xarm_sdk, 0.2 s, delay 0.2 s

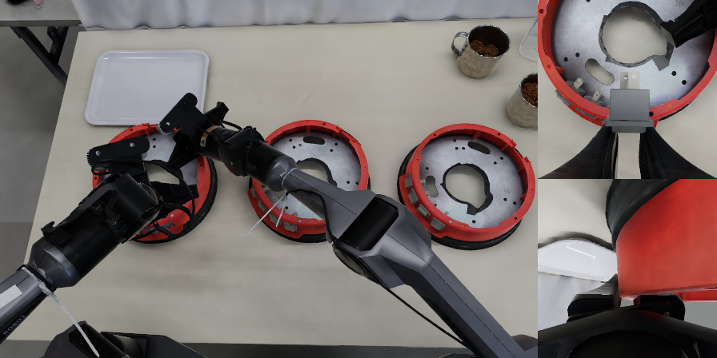R 421 257 67, 45 68 -58, -83 55 0, 13. L 232 253 182, 33 23 -91, 32 -94 -12, 16. Camera 0 1 853, 38 8 -92, 6 -100 -7
right.set_servo_cartesian([421.0, 257.0, 66.7, 179.7, 54.6, -123.9])
right.set_gripper_position(108)
left.set_servo_cartesian([231.7, 253.0, 182.3, -172.3, -22.9, 15.9])
left.set_gripper_position(137)

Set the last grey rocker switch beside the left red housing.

right.set_servo_cartesian([411.9, 256.3, 49.1, 179.9, 52.0, -122.7])
right.set_gripper_position(0)
left.set_servo_cartesian([206.1, 236.3, 133.8, -176.6, -19.9, 25.8])
left.set_gripper_position(75)
